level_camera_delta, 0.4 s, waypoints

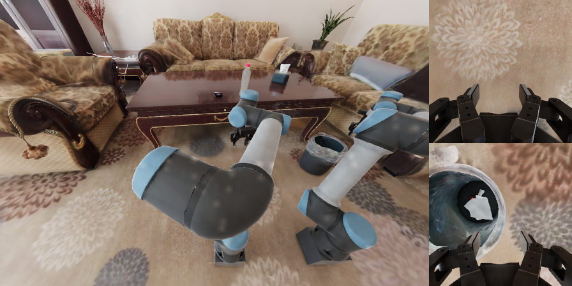R 998 584 740, 0 100 -1, 94 0 -33, 56. L 159 532 582, 0 100 0, -98 0 -18, 56. Camera 970, 1 67 74, 100 -2 0

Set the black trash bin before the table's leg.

done
